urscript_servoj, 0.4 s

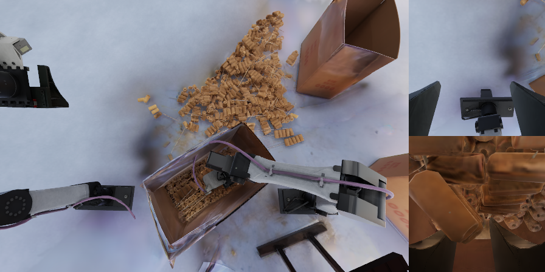R joints 72 110 69 -46 -2 -49, 119 -115 118, -2 6 -100, 86 51 2, 38. L joints 11 85 109 -87 6 11, 272 457 413, 46 -2 -89, -3 -100 0, 87. Camera 53 6 830, 28 1 -96, 2 -100 -1
servoj([1.2576, 1.9178, 1.2046, -0.8104, -0.0356, -0.8496]) # right
rq_move(143) # right
servoj([0.1948, 1.4882, 1.9058, -1.5260, 0.1022, 0.1931]) # left
rq_move(1) # left

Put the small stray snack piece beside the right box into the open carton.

servoj([1.2431, 1.7787, 1.3960, -1.0013, -0.0393, -0.7973]) # right
rq_move(140) # right
rq_move(0) # left
